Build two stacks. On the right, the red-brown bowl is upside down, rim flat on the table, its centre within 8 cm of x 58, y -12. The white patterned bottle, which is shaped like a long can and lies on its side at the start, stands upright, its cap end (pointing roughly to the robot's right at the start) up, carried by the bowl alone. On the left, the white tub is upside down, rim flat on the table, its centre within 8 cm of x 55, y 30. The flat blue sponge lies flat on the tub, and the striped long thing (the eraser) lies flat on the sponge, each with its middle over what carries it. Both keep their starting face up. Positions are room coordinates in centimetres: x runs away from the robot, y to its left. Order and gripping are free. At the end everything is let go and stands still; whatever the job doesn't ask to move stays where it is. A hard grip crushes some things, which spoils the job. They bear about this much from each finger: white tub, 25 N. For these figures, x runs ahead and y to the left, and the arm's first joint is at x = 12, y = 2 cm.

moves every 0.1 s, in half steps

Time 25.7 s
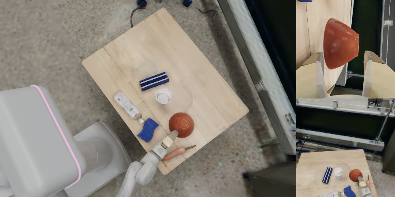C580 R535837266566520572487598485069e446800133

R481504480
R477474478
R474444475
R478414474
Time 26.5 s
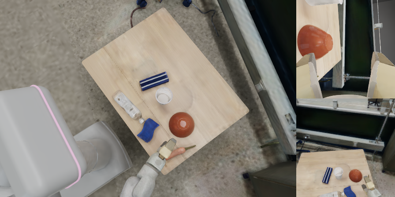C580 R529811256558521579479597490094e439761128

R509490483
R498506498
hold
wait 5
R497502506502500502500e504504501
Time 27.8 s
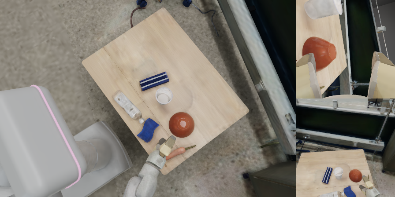C580 R525813263549521585465594496095e448755130

R455522569520480534500e580496520
R453520573522478538500e591494526
R455518573523480543500e602492534
R459516572524482549500e610488544
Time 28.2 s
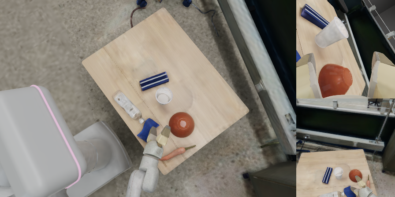C580 R516816277531518593440580505095e465754136

R461518572525484555500e617488553
R470520568519488552500e615490561
R481520560516492549500e608490566
R490522557514496549500e603490571
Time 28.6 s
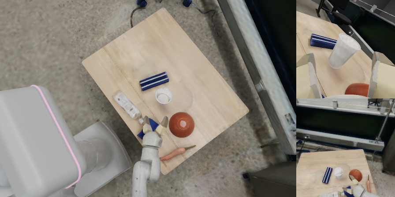C580 R511820289519512597413549511095e487752147

R499528553510500548500e598492576
R506532548507502544500e590490579
R513534545503504539500e582490579
R517536540500506535500e572492575
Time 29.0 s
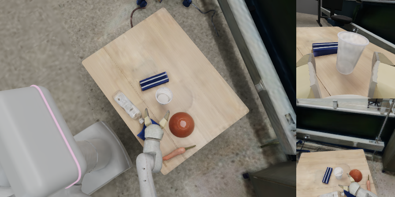C580 R513826298519513597403518516095e504750162

R519536534499506530500e561492569
R518534527498508524500e550494563
R517530521497508518500e539496554
R509524516498504512500e528496539
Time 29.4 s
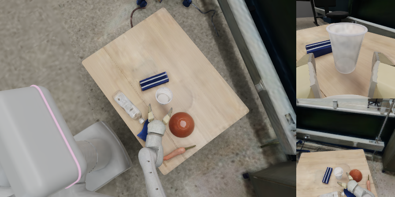C580 R517832303522518596402503522095e514749174

R505514509499502508500e516498523
R501506504e505498509
hold
hold
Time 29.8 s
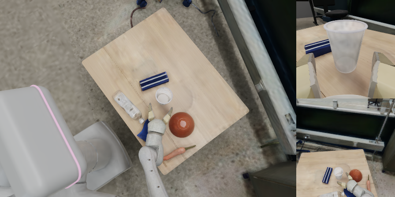C580 R517833304522519596403500522095e516749177

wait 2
R502502511
R506506523
R507506530
R505506531500498500500
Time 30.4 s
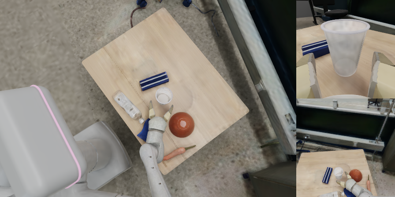C580 R519835308522519596403500522095e518750180

R505504529
R505504529
R505506529
R505506531
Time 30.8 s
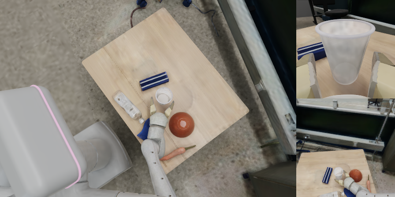C580 R520836314522519596402501522095e521752184

R505504531
R505504529
R503502517500500500494
R499500506500500500494
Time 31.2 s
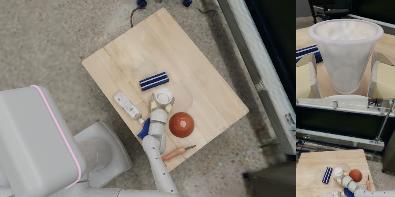C580 R521837318521520596402501522091e523754188

R500498502500500498489
R500498502500500500489
R498500502500500500489
R498498502500500500489
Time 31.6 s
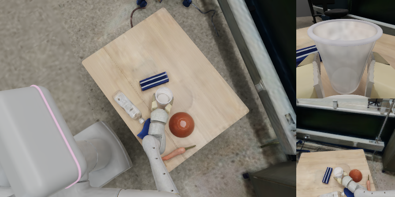C580 R521836318522519596402501522080e523754188

R498500500500500500489
R500500500500500500489
R500500500500500500494
R500500500500500500494
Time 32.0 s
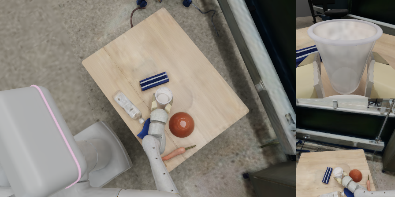C580 R521836318522520596402501522080e523752188

R500458500500500500494
R500416500500500500504
R504434499492492454500
R504476499481482411500
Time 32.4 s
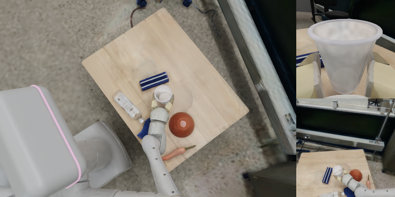C580 R521826318522519596405524518080e521741190

R498502502476480403500
R498500502476480403500
R498502502474480402500
R500502502477480401500
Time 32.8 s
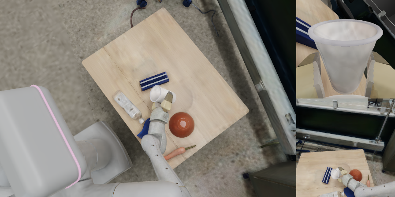C580 R521826318523519596447585496080e523732202

R498502502476480403500
R498504500476480403500
R500500500476480403500
R500502500476480403500
